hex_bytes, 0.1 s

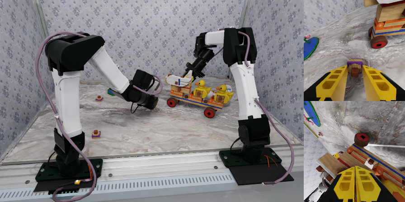R 163 385 852, -61 76 -23, 79 56 -25, 0. L -8 447 778, 30 56 77, 87 16 -46, 30. Camera 510, 0 50 87, 100 0 0

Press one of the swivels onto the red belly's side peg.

800800800800800800FFF8259308277B18FF7DEFFF
